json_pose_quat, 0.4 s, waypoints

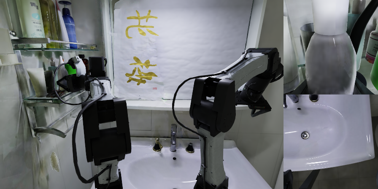R 194 -326 419, 46 -1 -89, -6 -100 -1, 98. L 214 398 538, 21 98 -3, 98 -21 -2, 40. Camera -402 19 665, 96 7 -28, 7 -100 -1
{"right": {"position": [0.194, -0.326, 0.419], "rotation": [0.000, 0.971, -0.028, 0.237], "gripper": 0.098}, "left": {"position": [0.214, 0.398, 0.538], "rotation": [0.441, -0.563, -0.447, -0.538], "gripper": 0.040}}

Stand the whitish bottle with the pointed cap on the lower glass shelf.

{"right": {"position": [0.194, -0.326, 0.418], "rotation": [0.001, 0.971, -0.028, 0.237]}, "left": {"position": [0.195, 0.369, 0.539], "rotation": [0.442, -0.561, -0.447, -0.539], "gripper": 0.054}}
